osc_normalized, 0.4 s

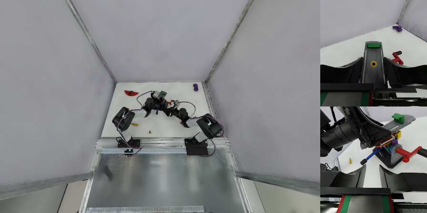R 287 -40 122, 65 75 -13, 64 -63 -44, 42. L 418 14 152, 84 -52 -12, -52 -85 3, 68. Camera -146 2 970, 49 1 -87, -1 -100 -2

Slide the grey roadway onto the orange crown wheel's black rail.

[0.000, 0.000, 0.000, 0.000, 0.000, 0.000, 0.05, -0.013, 0.011, 0.004, 0.011, 0.004, 0.004, 0.37]
